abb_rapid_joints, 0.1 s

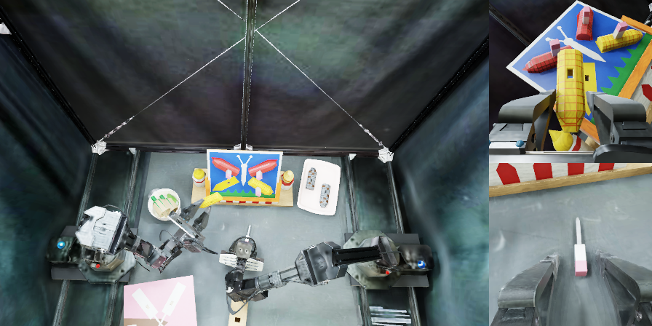R joints 14 48 -12 -53 92 135, 58 -16 15, 87 -16 -46, -19 -98 0, 39. L joints -10 15 60 120 91 -119, 143 128 161, 77 -62 13, -34 -58 -74, 32. Camera -217 18 1244, 43 -2 -90, 2 -100 3
T_ROB_R: MoveAbsJ [14.3,48.2,-11.9,-53.1,91.5,134.8], vmax, fine, tool0;
T_ROB_R: g_MoveTo 38.5;
T_ROB_L: MoveAbsJ [-9.6,15.2,59.8,119.6,90.5,-119.2], vmax, fine, tool0;
T_ROB_L: g_MoveTo 31.6;

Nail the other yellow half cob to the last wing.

T_ROB_R: MoveAbsJ [14.3,48.3,-11.5,-53.5,91.5,135.0], vmax, fine, tool0;
T_ROB_R: g_MoveTo 38.4;
T_ROB_L: g_MoveTo 0.0;
